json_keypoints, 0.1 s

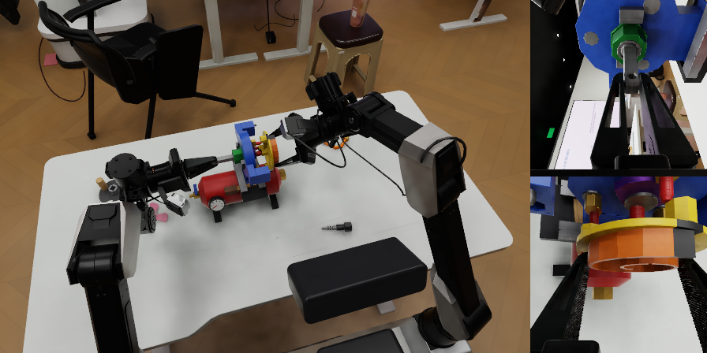R 435 -56 170, 23 76 -60, 94 -2 34, 65. L 441 95 171, 6 -100 3, 1 -3 -100, 11. Camera -51 109 805, 55 -16 -82, -27 -96 0
{"right": {"points": [406.8, -147.5, 241.9, 394.8, -55.0, 155.2, 475.1, -56.8, 184.1]}, "left": {"points": [434.2, 214.9, 167.8, 441.5, 94.8, 155.4, 441.2, 95.6, 186.6]}}

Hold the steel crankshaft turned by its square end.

{"right": {"points": [406.7, -136.5, 241.8, 412.4, -44.1, 162.4, 454.0, -44.5, 177.1]}, "left": {"points": [434.2, 214.9, 167.8, 441.5, 94.9, 161.1, 441.2, 95.4, 181.1]}}
